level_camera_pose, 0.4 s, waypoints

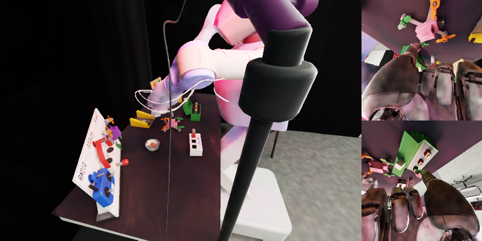R 72 441 979, -3 98 -19, 33 19 92, 16, tips -48 -76 197, -45 -98 196, -28 -75 101, -8 -76 93, 11 -84 84. L -69 498 832, 14 96 25, -38 -18 91, 42, tips -51 70 197, -49 121 196, -28 79 96, -7 80 91, 13 87 82. Camera 597, 0 55 83, 100 0 0
R518610495497598481533519592016t500500500i500500500m500500500r500500500l500500500 L483624458514596525462482591042t500500500i500500500m500500500r500500500l500500500

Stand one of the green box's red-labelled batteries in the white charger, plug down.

R520612496501596472550524583020t499501500i500499501 L480620460519584551430475567045i500499500
